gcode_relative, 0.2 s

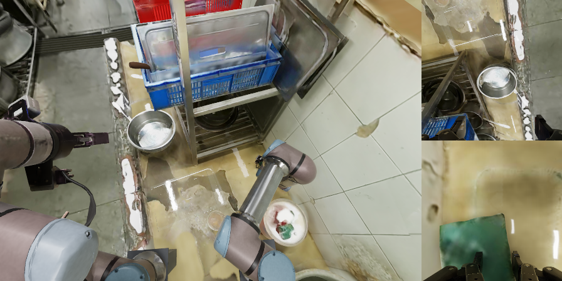R 542 -526 17, 4 -16 -99, -27 95 -17, 41. L 371 291 971, 49 2 -87, -3 100 1, 88. Camera 123 -8 1427, 44 -6 -89, -7 -100 3

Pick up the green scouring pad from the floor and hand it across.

T1 G91 G1 X0.5 Y-0.9 Z-0.2 A0.0 B0.0 C0.0 S41.4
